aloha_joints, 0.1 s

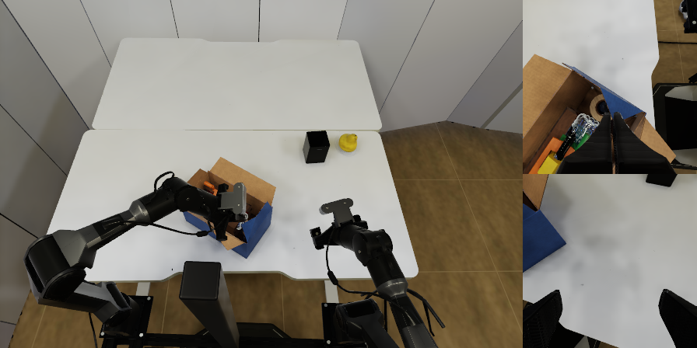R joints 12 50 -36 5 48 -11, 210 -241 194, 52 20 -83, 36 -93 0, 87. L joints -46 84 -66 -21 47 53, 216 1 216, 14 -56 -82, -99 -6 -13, 0. Camera -144 -48 997, 54 0 -84, 4 -100 3
[-0.811, 1.464, -1.148, -0.372, 0.821, 0.933, 0.00, 0.214, 0.880, -0.632, 0.095, 0.835, -0.191, 0.87]

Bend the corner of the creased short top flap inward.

[-0.867, 1.487, -1.089, -0.321, 0.786, 0.854, 0.00, 0.214, 0.880, -0.632, 0.095, 0.835, -0.191, 0.86]
